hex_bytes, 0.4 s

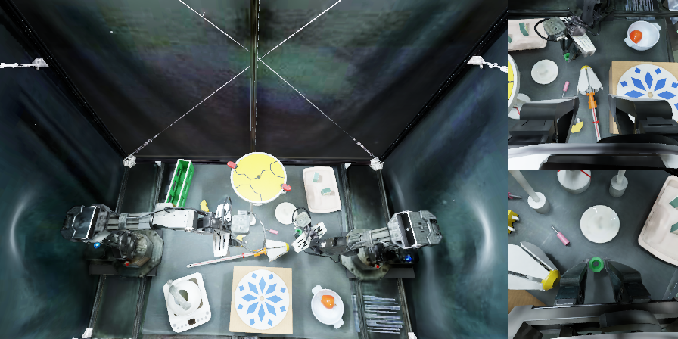R 196 1204 291, -33 80 50, 83 -1 56, 27. L -29 908 203, 62 78 -2, -2 -1 -100, 31. Camera 1250, 1 90 43, 100 -1 0

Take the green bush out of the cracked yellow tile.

7CC7FE82C8067F97FBFFF80080280380080080084D
